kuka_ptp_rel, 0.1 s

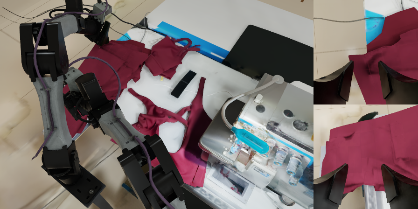R joints 70 148 120 1 -14 -6, 197 405 61, 6 89 -45, 100 -8 -1, 67. L joints 39 132 103 -17 28 35, 494 563 73, 78 1 -63, -9 -99 -13, 50. Camera -17 -92 754, 45 32 -84, 58 -81 0

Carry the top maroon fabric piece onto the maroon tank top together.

R: PTP_REL {A1 0.06, A2 0.37, A3 -0.46, A4 0.88, A5 0.16, A6 0.14}
R: GRIP(66.0)
L: PTP_REL {A1 0.01, A2 0.48, A3 -0.89, A4 1.12, A5 -0.01, A6 0.00}
L: GRIP(50.1)
